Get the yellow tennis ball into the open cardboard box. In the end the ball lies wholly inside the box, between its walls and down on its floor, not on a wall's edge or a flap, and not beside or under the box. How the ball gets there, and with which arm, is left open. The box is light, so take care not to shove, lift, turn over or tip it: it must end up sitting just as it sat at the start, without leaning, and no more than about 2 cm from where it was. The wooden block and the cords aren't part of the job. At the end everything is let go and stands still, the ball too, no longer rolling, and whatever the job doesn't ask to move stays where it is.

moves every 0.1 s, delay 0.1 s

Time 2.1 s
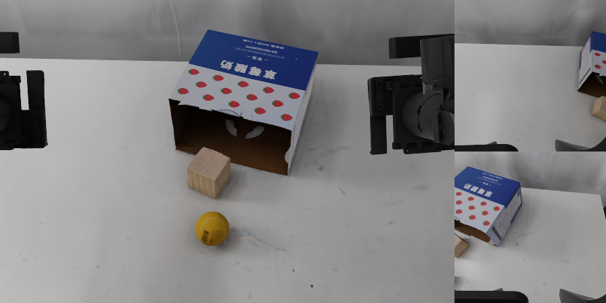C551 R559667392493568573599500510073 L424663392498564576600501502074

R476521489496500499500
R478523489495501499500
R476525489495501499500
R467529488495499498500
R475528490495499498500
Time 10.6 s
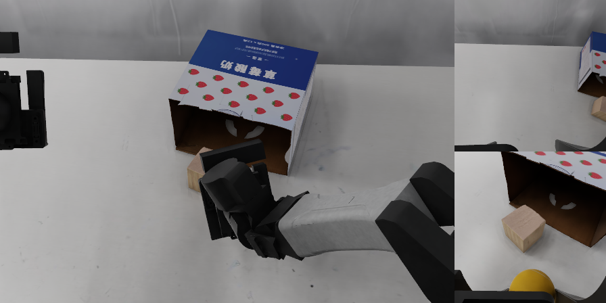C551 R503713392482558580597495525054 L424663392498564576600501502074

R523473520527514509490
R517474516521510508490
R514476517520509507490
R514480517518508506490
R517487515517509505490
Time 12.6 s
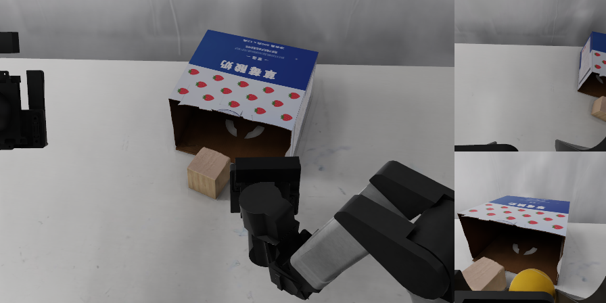C551 R514706405499515599600499501054 L424663392498564576600501502074

R500498500
hold
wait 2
R500507506499501500490
R499514513499502500490
R498521519498503500490
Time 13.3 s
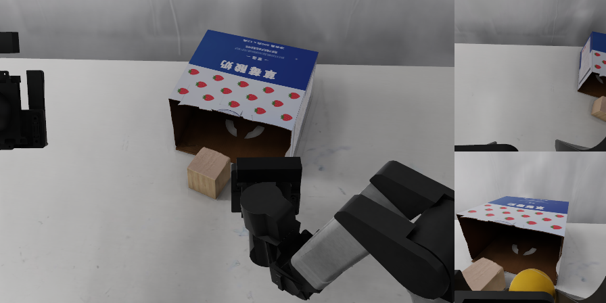C551 R514706406500515599600499500054 L424663392498564576600501502074

R495523522497503500490
R492512518
R491508517500501503490
R491510515500500503490
R492512514
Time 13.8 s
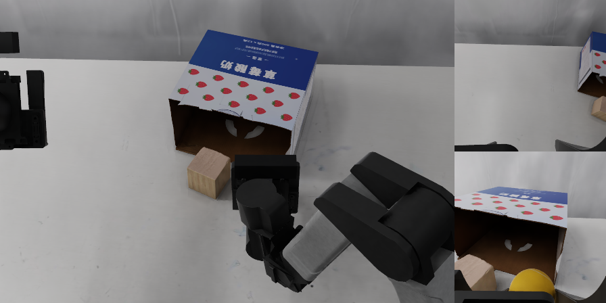C551 R515713411504517598600496496054 L424663392498564576600501502074

R492511513499500503490
R490506513500500504490
R488504514500499504490
R489505512500499504490
R491508511499499503490
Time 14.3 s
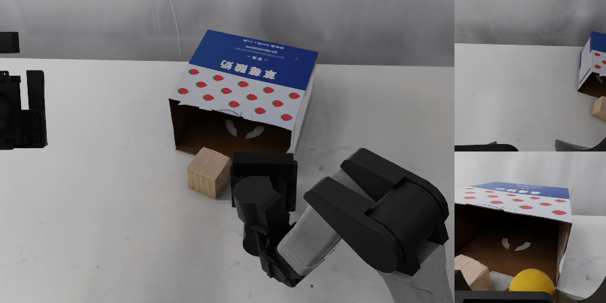C551 R515716414506518598600496494054 L424663392498564576600501502074

R491510511499499503490
R490509511499499503490
R490507509499499503490
R490505507500498503490
R491504505500498503490
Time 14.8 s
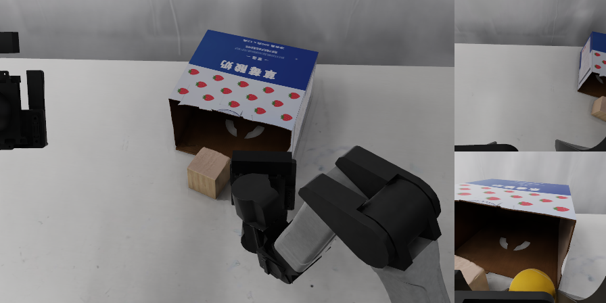C551 R516718416508518598600496493054 L424663392498564576600501502074

R491504505499498503490
R491503505500498503490
R491502505500498503490
R491503504500498503490
R494502503
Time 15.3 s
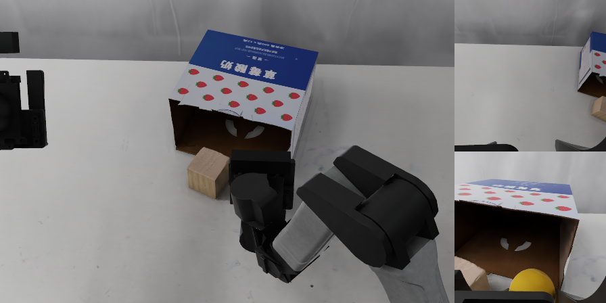C551 R515719417508518598600497493054 L424663392498564576600501502074

R496501501
R498500501
hold
hold
hold
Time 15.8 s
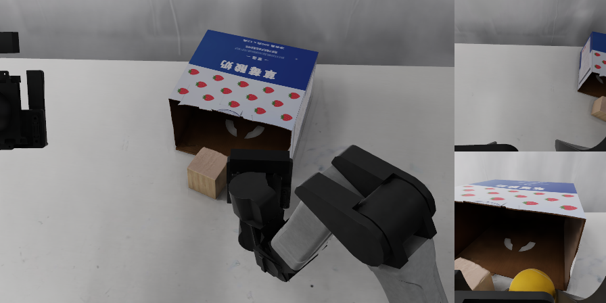C551 R513719418506518598600499494054 L424663392498564576600501502074

R501501500499500499516
R501501499499500499516
R501501499499500499516
hold
hold
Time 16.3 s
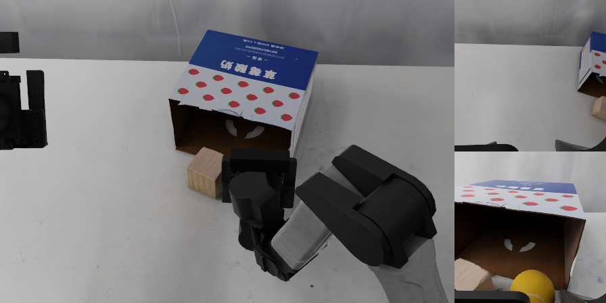C551 R513719418506518598600499494071 L424663392498564576600501502074

hold
hold
R500499492
R499496486500498500500
R498495484
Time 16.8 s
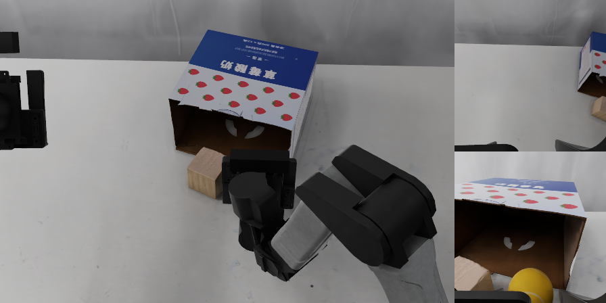C551 R514720417506519598600498494071 L424663392498564576600501502074

R499494481499497501500
R496488482501497502500
R494485483502497503500
R494486484502497502500
R495488484501497502500
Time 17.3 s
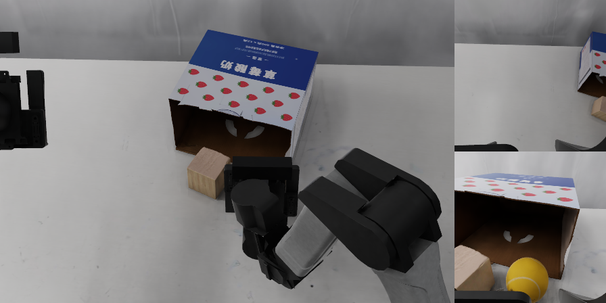C551 R514720413505521598600497496071 L424663392498564577600501502074

R496488484501498502500
R496487486502498502500
R497489488
R498491490
R499491492
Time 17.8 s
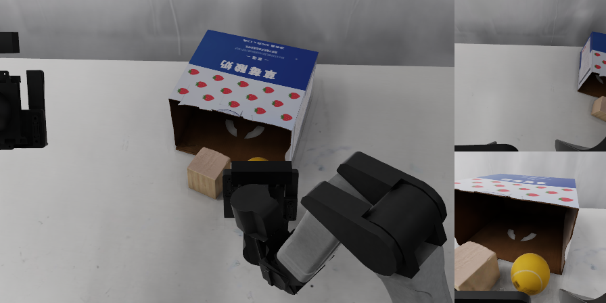C551 R514719410503522598600497498071 L424663392498564577600501502074

R499490493
R499490493
R498490493
R498490495
R499492498
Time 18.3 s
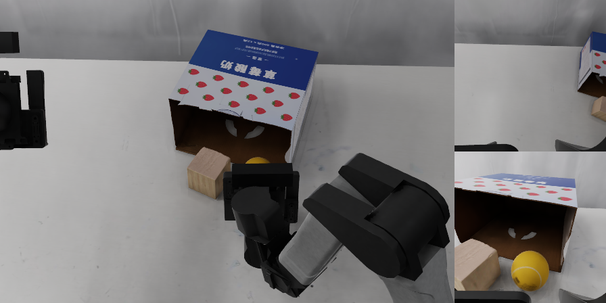C551 R513719409501522598600497499071 L424663392498564577600501502074

R501495499
R502498500
hold
hold
hold
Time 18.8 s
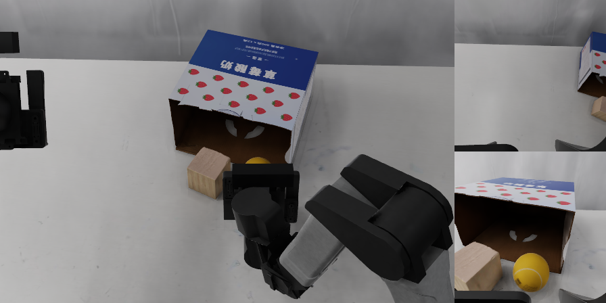C551 R513717408502520598600498499071 L424663392498564577600501502074

hold
hold
hold
R499510501500500500460
R498519501501501500460
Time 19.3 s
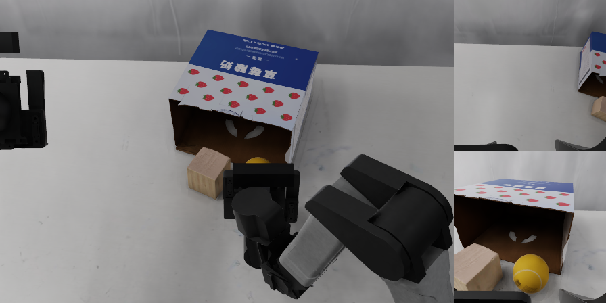C551 R513717409502520598600499498064 L424663392498564577600501502074

R499519502501501499468
R500520503500501498490
R500513509500501498507
R500507515
R501508522501501498500
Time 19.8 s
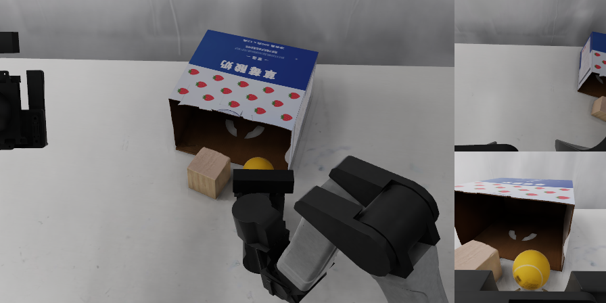C551 R513719409502518598600500498025 L424663392498564577600501502074

R501508527502501498500
R503509531502501497500
R503510532501500496500
R502509533501499496500
R501509533501499496500
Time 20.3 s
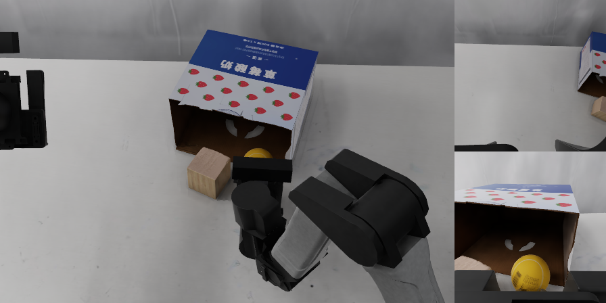C551 R513719417506514599600502494024 L424663392498564577600501502074

R501511524500499495500
R502513522499498495500
R501513520499498495500
R501512522500498495500
R501513518499498495500
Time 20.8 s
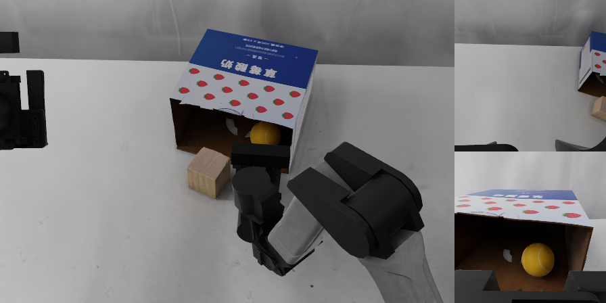C551 R513718425507511599600502492024 L424663392498564577600501502074

R501513516499498496500
R501513515499498496500
R501513517499498496500
R502513517499498496500
R502513517499498496500
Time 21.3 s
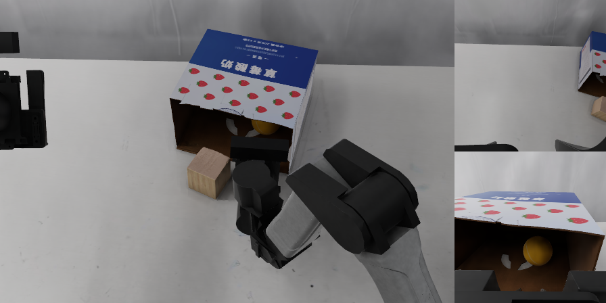C551 R513718429508510599600502492024 L424663392498564577600501502074

R502513515499498496500
R501513512498498496500
R501513509498498496500
R501513508498498496500
R501514508498498496500
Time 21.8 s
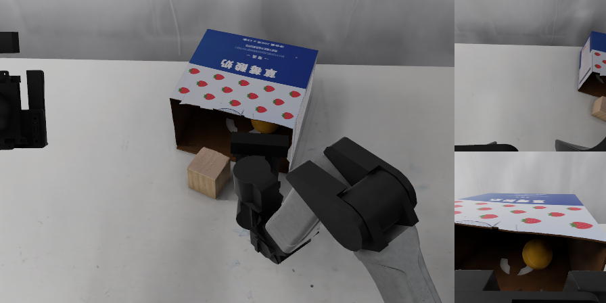C551 R514718431508509599600502492024 L424663392498564577600501502074

R501514508498498496500
R502512506498498496500
R502507503498499497500
R500502501
hold
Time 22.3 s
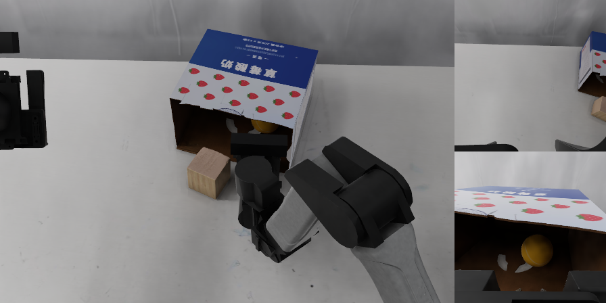C551 R514721433507510599600499493024 L424663392498564577600501502074

R499502500
R500503499
R500503499
R501503499
R500503499
R500502499
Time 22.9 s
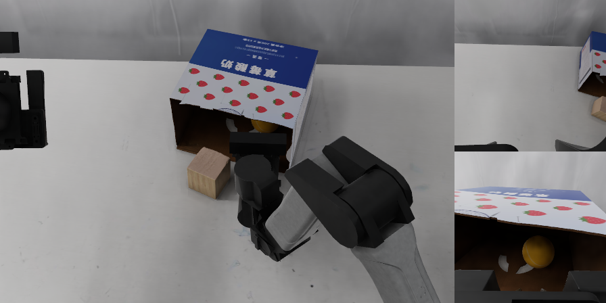C551 R514721433507510599600498493024 L424663392498564577600501502074

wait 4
R499495494
R499490489
R499484481
R500478473499499501500
R499469465
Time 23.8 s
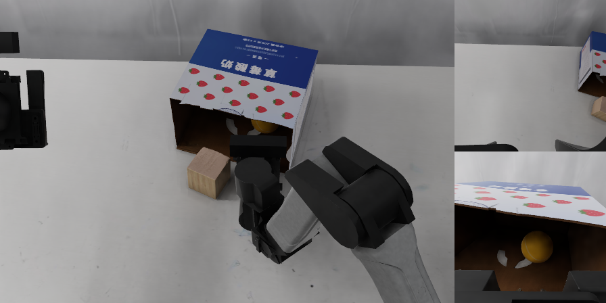C551 R515723430506513599600496494024 L424663392498564577600501502074

R498462463501499504500
R499463461501499505500
R501470462500500504500
R504477466500501504500
R505484475500501503500
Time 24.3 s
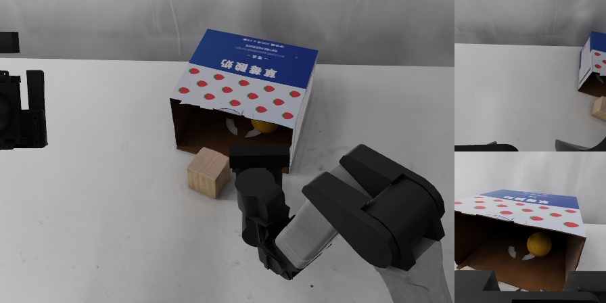C551 R513713417501514599600496499024 L424663392498564577600501502074

R506481471
R507475464500500503500
R505475469501500503500
R503479481502501504500
R505489492502502504500
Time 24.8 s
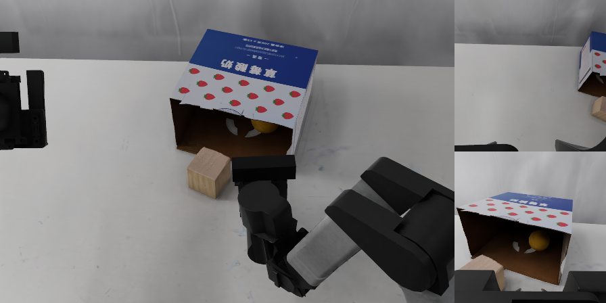C551 R513707407498515599600496502024 L424663392498564577600501502074

R507497494500503502500
R507497494500503502500
R507496494500503502500
R505495494
R502493497
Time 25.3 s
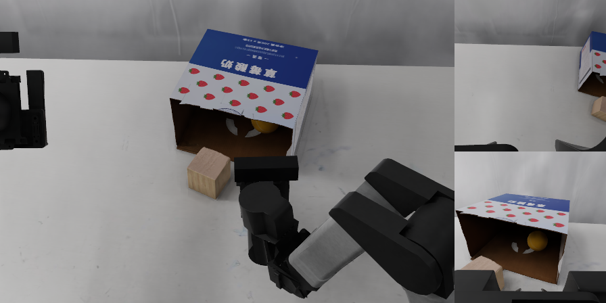C551 R514707406500515599600497500024 L424663392498564577600501502074

R500494499
R499498499
hold
hold
R500500500500499500540
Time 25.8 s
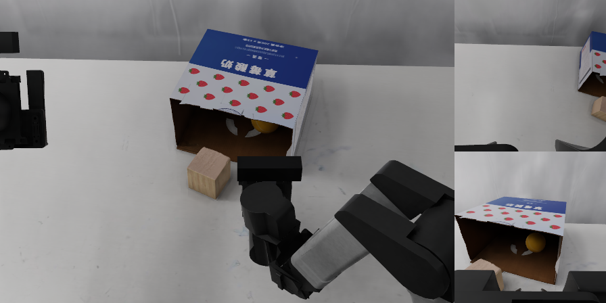C551 R514705406501515599600499499024 L424663392498564577600501502074

R500500500500499500540
R500500500500499500536
R499499501501499500515
R499499501
R499498501
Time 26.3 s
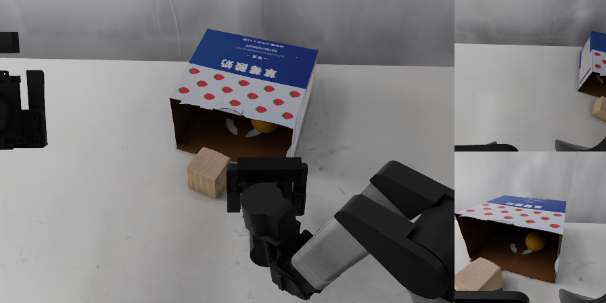C551 R515706405501515599600498499072 L424663392498564577600501502074

R499498501
R498498502
R498498501
R499499501
hold
hold
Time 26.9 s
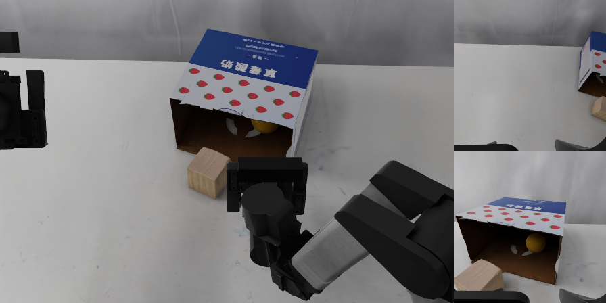C551 R515705405501514599600500499072 L424663392498564577600501502074

hold
R500502500
R501502500
R501502500
R500502500
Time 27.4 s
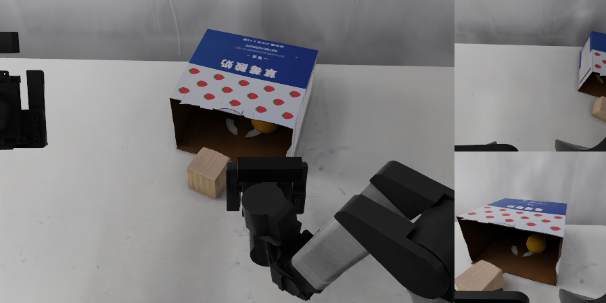C551 R514705406500513599600499500072 L424663392498564577600501502074

R500502500
R500502500
R501502500
hold
hold
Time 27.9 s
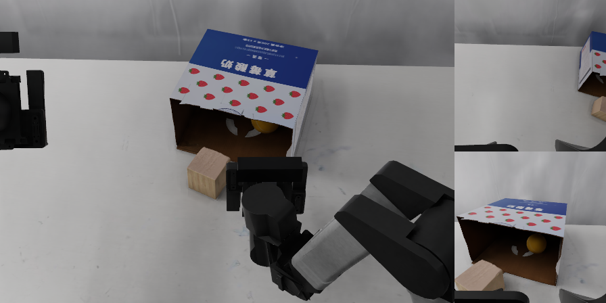C551 R514705406500513599600499500072 L424663392498564577600501502074

hold
hold
hold
hold
hold
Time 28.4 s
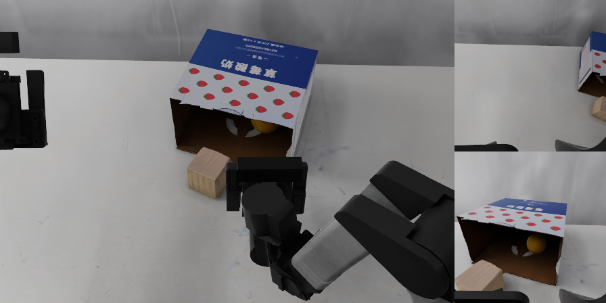C551 R514705406500513599600499500072 L424663392498564577600501502074

hold
hold
hold
hold
hold
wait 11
done
